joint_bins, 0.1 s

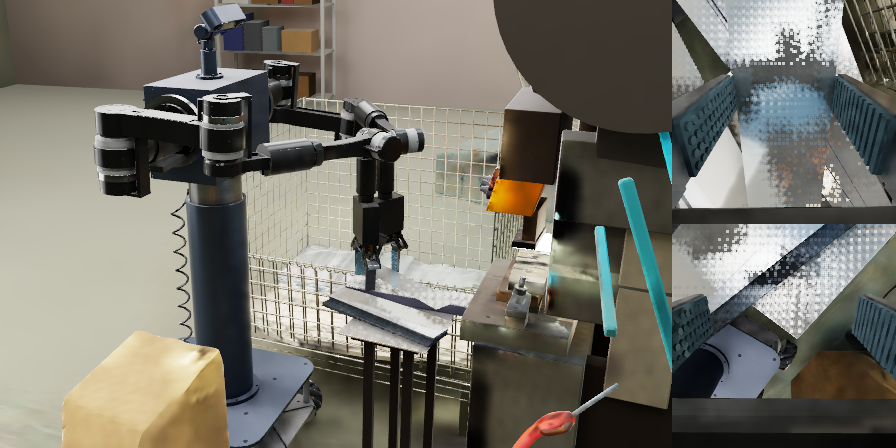R joints -2 88 -57 88 88 22, 433 -75 119, 0 0 -100, 54 -84 0, 83. L joints 6 85 -60 96 -88 -21, 432 100 74, 1 4 -100, 57 82 4, 60. Camera 942 -1680 880, -32 88 -34, 94 34 0

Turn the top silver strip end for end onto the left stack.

128 128 128 128 128 160 255 130 130 131 130 128 99 138
